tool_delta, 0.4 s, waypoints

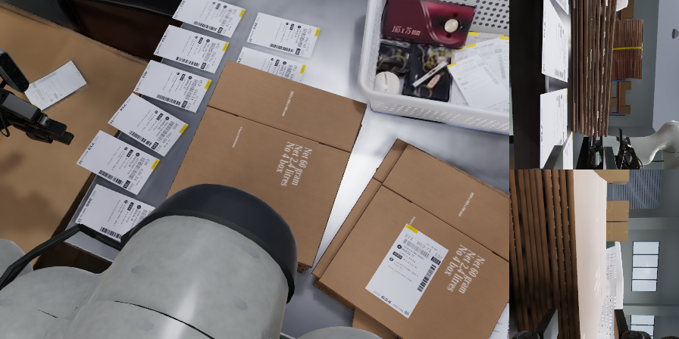R -59 773 163, 46 6 88, 3 -100 6, 46. L -353 808 405, 93 4 -36, 4 -100 -2, 34. Camera 852, -1 92 38, 100 1 0

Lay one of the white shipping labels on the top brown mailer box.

R501491520501500500499 L508459511501500499499
